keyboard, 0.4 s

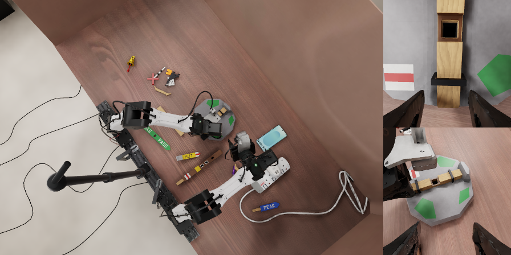R 192 1248 131, -30 63 72, 93 3 35, 50. L 60 1359 202, 17 97 18, 67 2 -74, 45. Camera 1406, 0 99 15, 100 0 0

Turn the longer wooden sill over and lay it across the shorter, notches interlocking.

R> x1 L> r26 s10 l2
